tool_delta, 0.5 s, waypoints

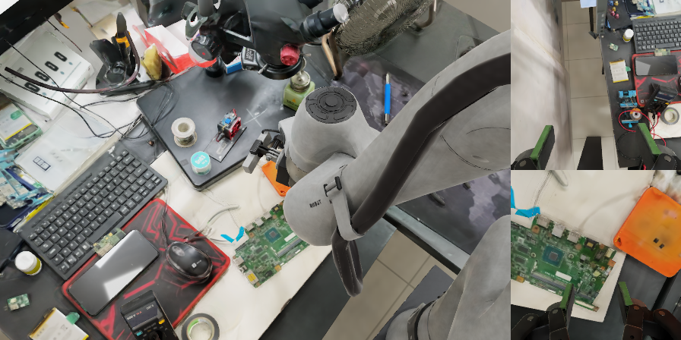R 88 905 379, -4 100 -2, 42 3 91, 55. L -318 571 -25, -36 88 31, 70 3 72, 91. Camera 958, 0 89 45, 100 0 0

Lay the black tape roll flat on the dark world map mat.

R530382502502507468511
